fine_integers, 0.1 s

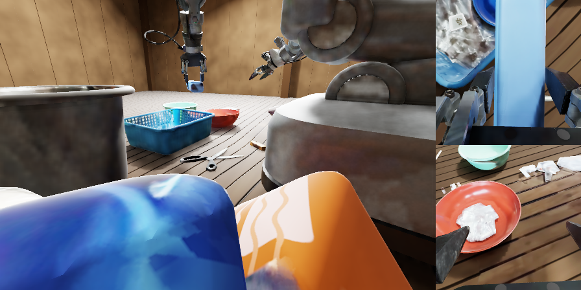R 382 -437 292, 80 -15 -58, -19 -98 -1, 101. L 400 62 282, 24 -27 -93, -63 -77 6, 50. Camera -153 670 330, 55 -76 -35, -81 -59 0
38226,-43747,29233,27143,-2615,13947,10140,40043,6177,28226,27608,-9687,4796,4973

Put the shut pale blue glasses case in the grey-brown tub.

38246,-43756,29260,27142,-2601,13953,10140,40946,8469,29530,27973,-9080,4917,718
